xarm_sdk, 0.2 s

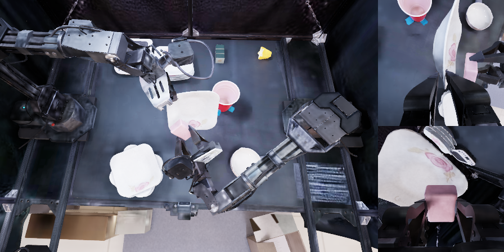R -114 3 211, 91 40 -12, -39 72 -57, 35. L -36 34 283, 4 -42 -90, -92 -37 13, 8. Camera -314 -22 805, 35 2 -94, 3 -100 -1
right.set_servo_cartesian([-113.6, 3.0, 211.3, -102.0, 54.3, -76.0])
right.set_gripper_position(491)
left.set_servo_cartesian([-35.5, 34.5, 283.3, 171.9, -23.9, -64.7])
left.set_gripper_position(116)

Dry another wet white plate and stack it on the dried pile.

right.set_servo_cartesian([-122.0, 19.0, 194.4, -102.9, 53.0, -76.3])
right.set_gripper_position(0)
left.set_servo_cartesian([-35.5, 34.4, 283.4, 171.9, -23.9, -64.7])
left.set_gripper_position(0)
